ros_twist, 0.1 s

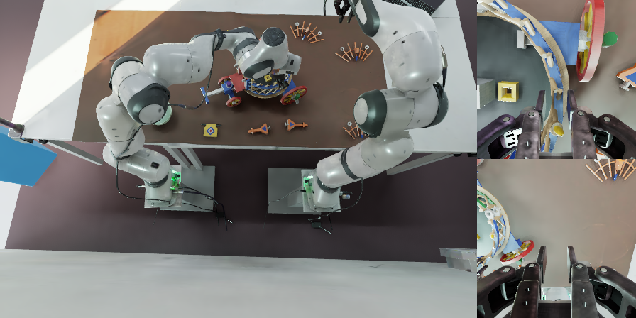R 544 -371 376, -2 -5 -100, 1 -100 5, 26. L 397 -153 164, 14 -20 -97, -87 -49 -2, 26. Camera -219 11 1142, 25 1 -97, 3 -100 0

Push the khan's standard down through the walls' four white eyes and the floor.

right_twist: {linear: {x: 0.000, y: 0.000, z: 0.000}, angular: {x: 0.00, y: 0.00, z: 0.00}}
right_gripper: {position: 0.026}
left_twist: {linear: {x: -0.020, y: 0.023, z: 0.113}, angular: {x: 0.00, y: 0.00, z: 0.00}}
left_gripper: {position: 0.026}
